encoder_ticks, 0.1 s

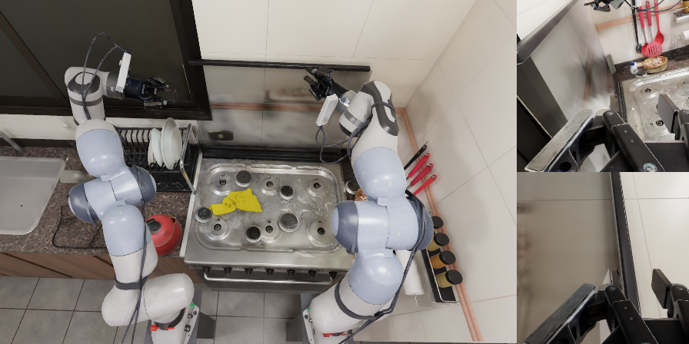R joints 16 11 -19 -100 115 126 -29, 773 -183 570, 70 71 7, -4 -5 100, 37. L joints 16 40 17 -57 -82 66 -63, 689 332 510, 6 -97 -25, -97 0 -24, 45. Camera -95 -1 1251, 53 -1 -85, 3 -100 3
2225,2176,1826,908,3358,3477,1720,37,2230,2498,2245,1402,1116,2796,1335,45

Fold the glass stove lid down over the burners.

2220,2181,1829,913,3359,3472,1720,37,2230,2498,2245,1403,1116,2796,1335,45
